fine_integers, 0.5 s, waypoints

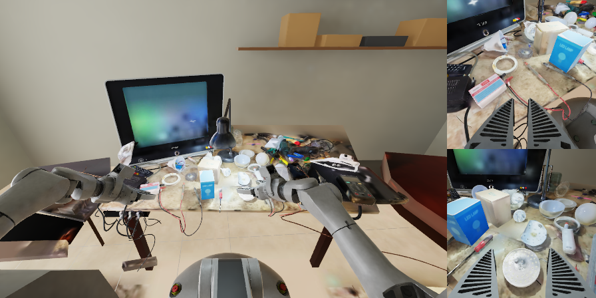R 406 -95 62, 71 42 -56, 50 -87 -1, 103. L 339 340 77, 60 -35 -72, -50 -87 1, 27. Base. Camera -240 25 642, 86 -1 -50, -1 -100 0
40619,-9543,6165,-24901,-6598,-13145,10280,33861,34022,7736,26539,-7008,10652,2677,0,0,0

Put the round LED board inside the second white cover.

40460,-9470,2217,-24919,-6626,-13134,10365,33874,34012,7712,26536,-7029,10651,2800,-29,30,-1
